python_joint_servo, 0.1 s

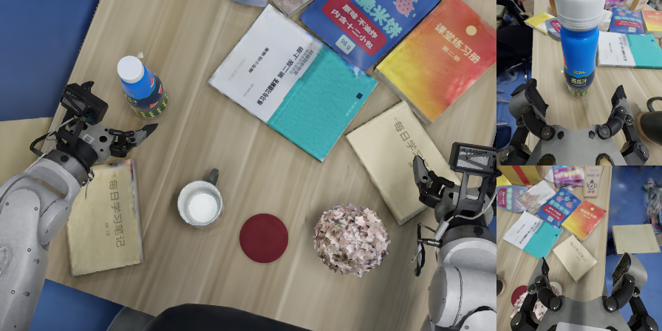R joints -89 -80 93 -127 -77 -4 63, 459 -243 238, 82 12 -55, 16 -99 2, 121. L joints 107 -79 -102 -104 78 -23 -12, 412 306 120, 90 -23 -38, -24 -97 1, 121. Camera 221 18 1175, 14 5 -99, 31 -95 0
right.servo_j([-1.552, -1.391, 1.623, -2.220, -1.350, -0.074, 1.094])
right.gripper.move(0.121)
left.servo_j([1.860, -1.381, -1.781, -1.811, 1.353, -0.407, -0.202])
left.gripper.move(0.121)

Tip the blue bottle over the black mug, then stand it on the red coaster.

left.servo_j([1.780, -1.381, -1.752, -1.751, 1.368, -0.393, -0.214])
